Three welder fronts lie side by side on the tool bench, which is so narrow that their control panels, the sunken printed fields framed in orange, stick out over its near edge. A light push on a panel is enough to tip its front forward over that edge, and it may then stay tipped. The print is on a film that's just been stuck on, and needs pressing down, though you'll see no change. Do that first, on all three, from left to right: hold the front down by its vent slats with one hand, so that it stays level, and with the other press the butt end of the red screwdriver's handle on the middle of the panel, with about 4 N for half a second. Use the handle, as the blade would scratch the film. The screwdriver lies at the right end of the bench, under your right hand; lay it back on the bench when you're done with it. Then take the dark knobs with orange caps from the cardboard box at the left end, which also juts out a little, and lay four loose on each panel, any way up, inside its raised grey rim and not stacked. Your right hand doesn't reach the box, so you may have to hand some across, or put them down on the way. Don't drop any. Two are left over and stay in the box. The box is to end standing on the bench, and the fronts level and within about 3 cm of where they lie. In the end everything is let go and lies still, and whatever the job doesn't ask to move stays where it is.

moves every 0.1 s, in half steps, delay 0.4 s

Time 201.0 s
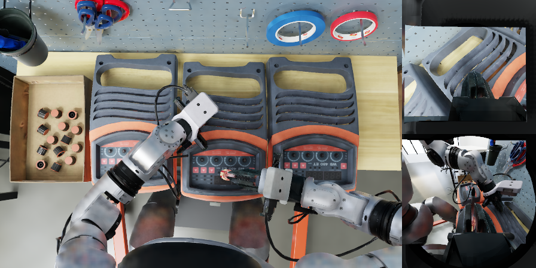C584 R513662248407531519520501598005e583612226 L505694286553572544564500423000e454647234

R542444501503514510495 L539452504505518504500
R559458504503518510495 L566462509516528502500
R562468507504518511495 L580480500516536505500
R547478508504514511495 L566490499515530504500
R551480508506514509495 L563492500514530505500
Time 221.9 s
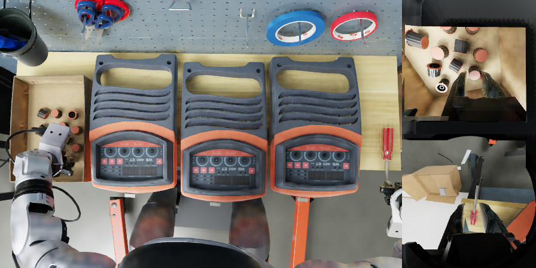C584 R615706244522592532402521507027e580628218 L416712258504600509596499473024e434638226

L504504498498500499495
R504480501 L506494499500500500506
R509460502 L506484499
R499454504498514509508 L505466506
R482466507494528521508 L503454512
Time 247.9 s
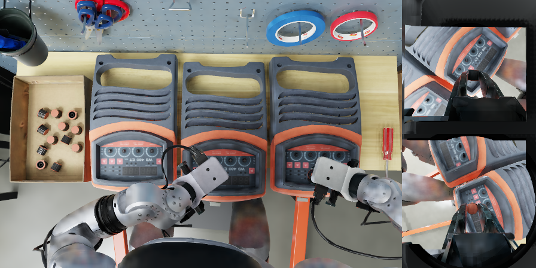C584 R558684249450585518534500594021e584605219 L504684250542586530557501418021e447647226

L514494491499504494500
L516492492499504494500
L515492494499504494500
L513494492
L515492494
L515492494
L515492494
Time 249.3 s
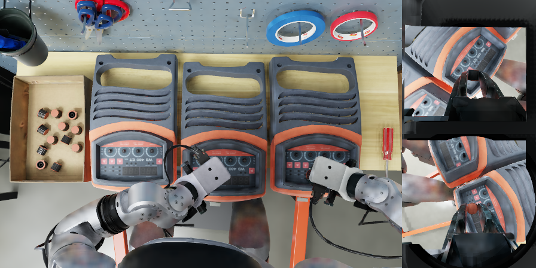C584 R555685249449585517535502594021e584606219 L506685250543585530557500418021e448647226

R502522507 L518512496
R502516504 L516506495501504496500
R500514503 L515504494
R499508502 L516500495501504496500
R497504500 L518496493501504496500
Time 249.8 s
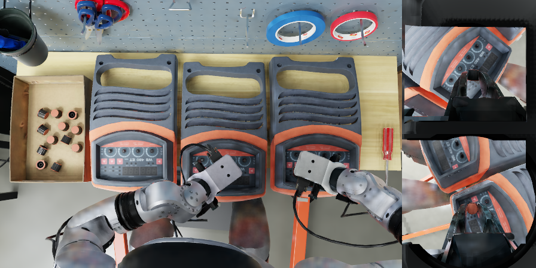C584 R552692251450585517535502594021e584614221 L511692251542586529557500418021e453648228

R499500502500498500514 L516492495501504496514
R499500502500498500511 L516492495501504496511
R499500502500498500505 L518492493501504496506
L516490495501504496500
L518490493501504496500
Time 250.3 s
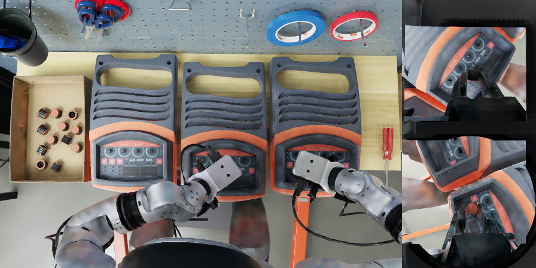C584 R552694251450585517535501594023e583616221 L510694251542586530558500418024e452648228

R498500503 L518490493501504496500
R500490503 L516482492502504494500
R502482501 L514474491500504493500
R500470500 L513460490500506493500
R499464502 L508454489499504494500
R489462502 L484452491494498498500
R476464499 L460452493490492503500
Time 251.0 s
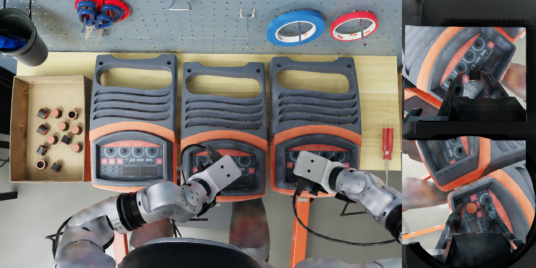C584 R553693251451585517535501594031e584615221 L510693251542586530557501418032e452648227

R476476502 L470462493493494500500
R479486502503504502500 L461476496492494501500
R479492502503506502500 L447488498490490503500
R477492500502508501500 L444490498489488504500
R478494499502510501500 L446490499490488503500e452474504
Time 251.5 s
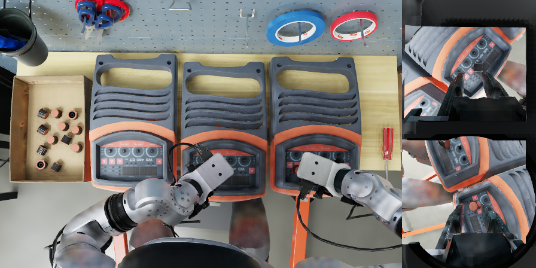C584 R552686250451586516534502594031e584609220 L505686251538587530561500421032e450648226

R478494499502512501500 L442490501488486503500e444464508
R480496500502512501500 L447492500489486502500
R480496497502512501500 L456490499487484498500
R477498498502512501500 L443492500489484502500
R474498495500510503500 L447492500489486502500
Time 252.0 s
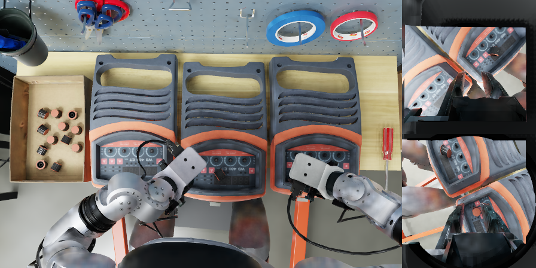C584 R548685250451585519539501592031e584608220 L489685252528592527569501428032e443645223

R474498495500512503500 L446492502489486502500
R471498496500512503500 L443494502489484502500
R471498496500512503500 L443498502489484502500
R472498494502512501500 L444498505489482502500e472460497
R472498494502512501500 L435498506489480504500e474458498
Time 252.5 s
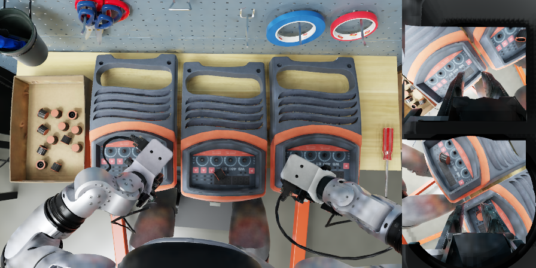C584 R544685249454585524547500588031e584609220 L473684252518596523578500438032e432636222

R472498494500510503500 L438498506489482504500
R474498495500512503500 L441498506489482502500
R472498494500512503500 L434500508489482504500
R472498494500512503500 L434500508490482507500
R472496494500510503500 L433500510491482508500
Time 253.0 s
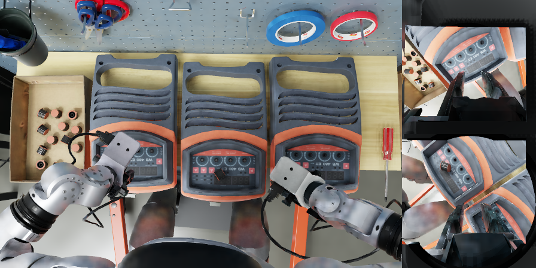C584 R538685248456585530556500583031e584612220 L455684253509598516586501449032e425627221

R472496494502512501500 L428500506490480507500
R473496492500510503500 L430500507490482507500
R472496491500512503500 L428502506490482507500
R472496494502512504500 L424502508488482509500
R470496493502510504500 L428502506490482510500
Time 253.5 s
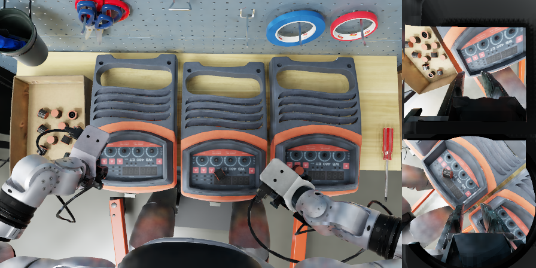C584 R533685248459584534564499577031e583616221 L440684253502600508592501461032e423620221

R470496493502512501500 L429516502485476514500
R464496491500514503500 L430532497481470516500
R462498487500516503500 L446550489477466520500
R464498488500518503500 L462562477474466521500
R462496487500516503500 L476564475474466521500
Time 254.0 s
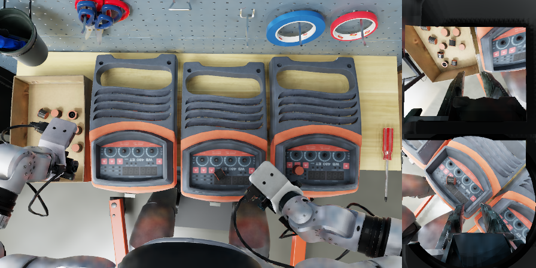C584 R529685247461584539570499572031e582622221 L426684255495600501596505472032e422618224

R465496486499516502500 L476560479476468522500
R477496488499510502500 L482536481482480517500
R478498489499510502500 L481528486492492511500
R477498490500512503500 L486530489
R472498491499512504500 L494538495
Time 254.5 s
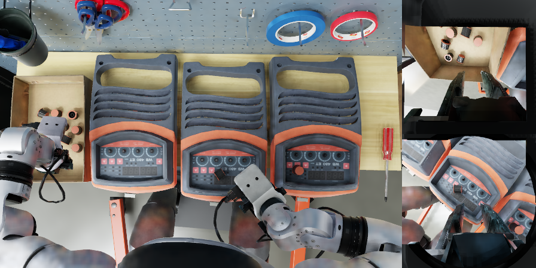C584 R521685246466583545579499561031e578631221 L419695254486598484599513495032e428627231

R479498492500512503500 L494532498
R480498493500508503500 L493526500
R486498492 L494516501
R487498498 L497514500
R487498498 L499514502
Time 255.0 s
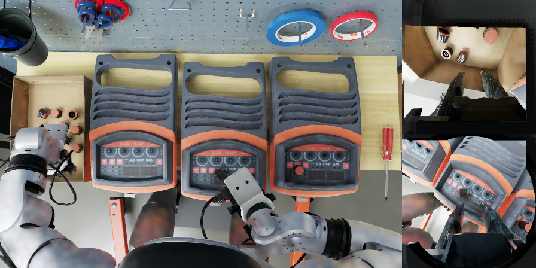C584 R517685245470582548585499553031e573637220 L416703250482596477598518501032e432631235

R484500498 L499516502
R483500500499500502500 L497516500
R483500500 L497516500
R487498498 L498510503
R492496497 L498504503
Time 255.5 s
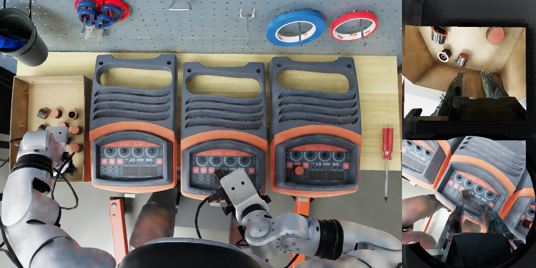C584 R515685245472582549586499551031e571640220 L415707249482596477598519501032e434633236

R491496498 L499502504
R491494498 L502502504
R491494498 L502500504
R490494497 L504500505
R490494497 L504500505
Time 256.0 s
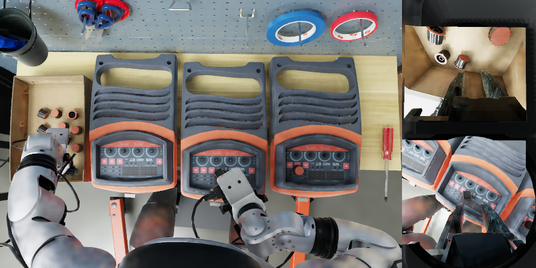C584 R514686245473583549586499550031e569641220 L414709249482596477598519501032e436634237

R490494497 L501500506
R491494498 L501500506
R491494498 L502500504
R490494497 L504500505
R491494498 L504500505
R491494498 L502500504
R491494498 L502502504
R490494497 L502500504
R490494497
R491494498 L502500504
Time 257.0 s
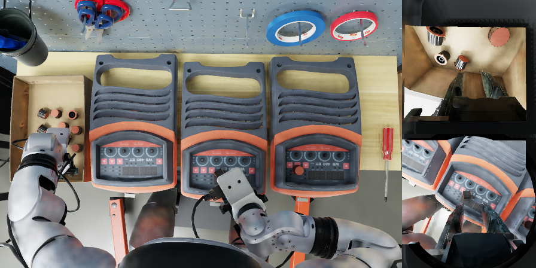C584 R514686245473583549586499550031e569641220 L414709249482596477598519501032e436634237

R492494497
R492494497
R492496497 L502500504
R494496498 L502500504
R492496497
R494496498
R492496497
R492496497
R494496498 L501500496
R494496498 L501500486
R494496498 L500500480
R494496498 L502500481
R494496498 L503500482
R494496498 L501498478
R494498498 L501498478
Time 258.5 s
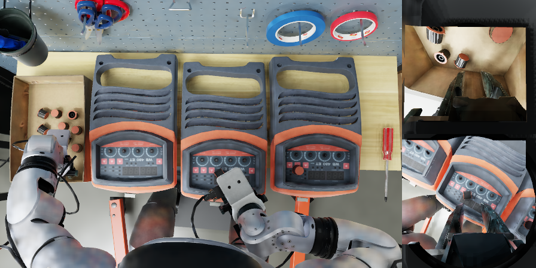C584 R514686245473583549586499550031e569641220 L414709247480595477598520499032e435634236

R497498498 L503498480
L501498478
L501498478
L500498480
L500498483
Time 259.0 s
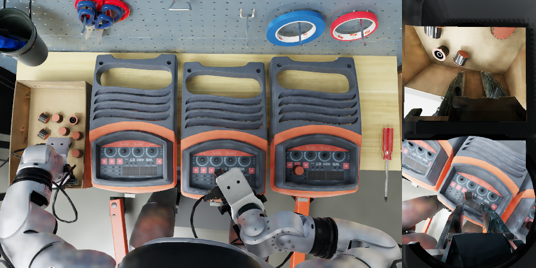C584 R513685245472583549586500550031e569642220 L414709243480595477598520499032e432634231

L500498487
L500498487
L499498484
L499498484
L499500492
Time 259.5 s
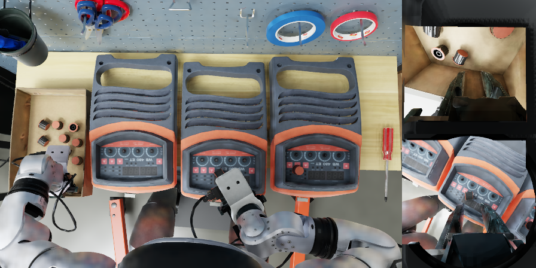C584 R513685245471582549586500551031e569642220 L414709238481595477598520499032e430633226

L498500496
L497498498
L498498496
L496498495
L497498498
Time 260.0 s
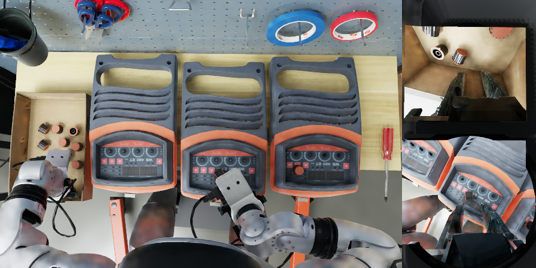C584 R513685245471582549586500551031e569642220 L415709236481596477598519499032e429633224

L497498498
L497498498
L497500498
L497498498
L497498498
hold
L497500498
L497500498
L497500498
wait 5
L498486506
L499474514
L503456530
L507446540
L513460542511502488500
L518482536523502480500
L522494537532504474500
L525498544538504473500
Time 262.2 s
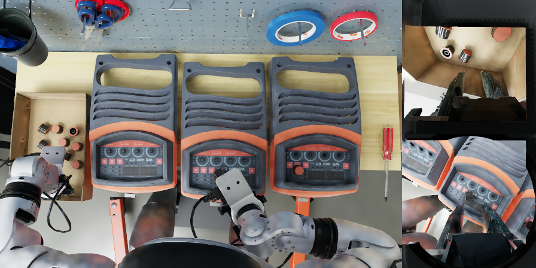C584 R513685245471582549586500551031e569642220 L413704239480595477598521500032e428630224

L522496544536504475500
L519496542534504478500
L514494538529504482500
L510496527518502489500
L506496525517502490500
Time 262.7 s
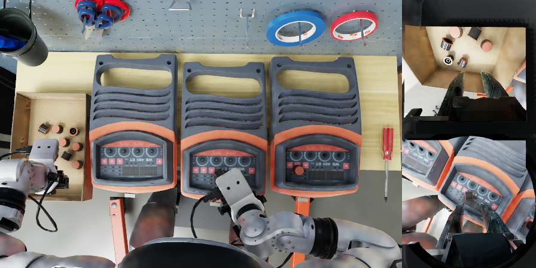C584 R513685245471582549586500551031e569642220 L416701245496600495600504502032e424625221

L506496522517502490500
L506496522520502487500
L506496522518502489500
L502496517512502494500
L500496510507500498500
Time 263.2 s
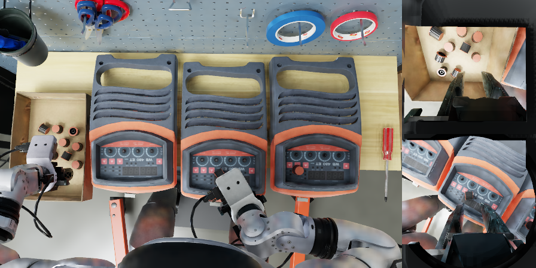C584 R513685245471582549586500551031e569642220 L419700250506599509600494501032e423624218

L501498506
L499498504
L499498504
L499498504
L499498504
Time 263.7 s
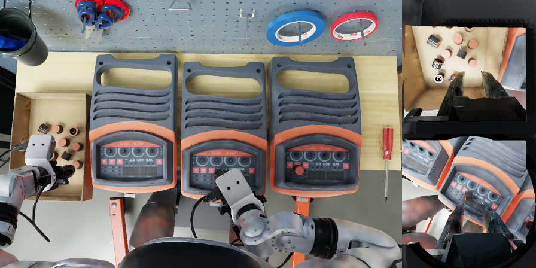C584 R513685245471582549586500551031e569642220 L420700252512598518599488499032e423624217

L499498504
L499498504
L499498504
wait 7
R489518512 L506522505
R477534520 L513542510
R478540526 L511550506
R489538522 L504546498
R494530518 L501536496
R494522515 L501528496
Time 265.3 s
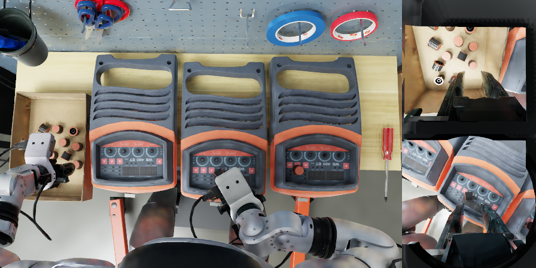C584 R512686246471582549586500551031e568642220 L420702254512597520599488499032e424625218

R495516514 L502522497
R496514509 L504518498
R497508508 L504512498
R498502506 L504508495
R499500504502500501495 L505504496498502499495
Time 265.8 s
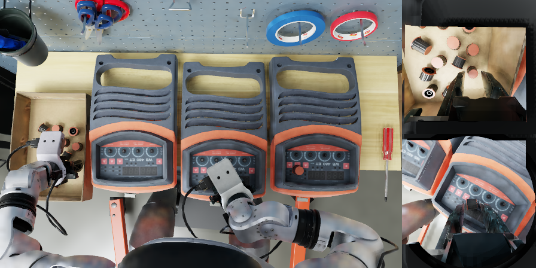C584 R509693249472583549586500550031e564645222 L421710255512597519599488500032e428631221

R498500503502500501495 L507504498498502499495
R498500503502500501493 L507504498498502499493
R499500502500500500493 L506504499500502500493
R499500502500500500493 L507504498498502499493
R499500502500500500493 L507504498498502499493
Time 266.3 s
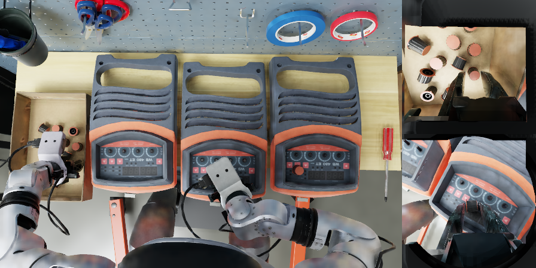C584 R509694250472582549586500550027e564645223 L421711255512598519599488499028e429632222

R497500500500500500493 L505504496497502500493
R497500500500500500495 L507504498498502499495
R500500500500500500495 L507504498498500499495
R500490500500500500506 L507494498498500499506
R500480500 L507484500
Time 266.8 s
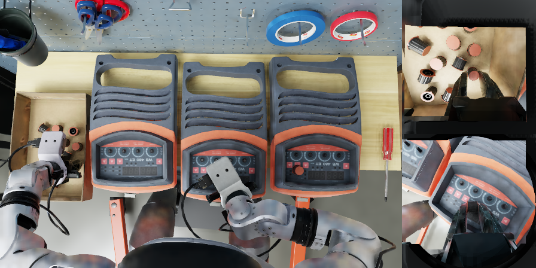C584 R509694250472582549586500550019e564645223 L421711256511597519599489499021e429632222

R497464500 L508466503
R499454502 L507456510
R502454501499498502500 L510444507502508497500
R504458501 L512436504504514495500
R522472501497492500500 L513430502505516494500
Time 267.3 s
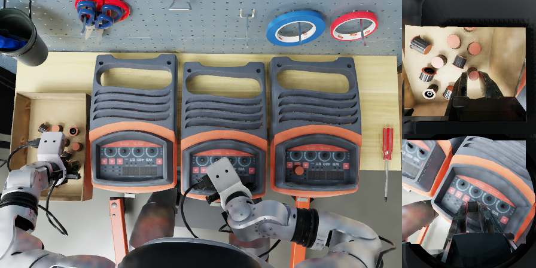C584 R509692250472582550586499550019e564645223 L421708255511598518599489499021e427630221

R536480502497486500500 L517430508506516492500
R549488502499484502500 L524430508509518492500
R544490501499484504500 L530430507510520490500
R543492502500486503500 L557444508513524490500
R541494506500488503500 L579460512513524490500
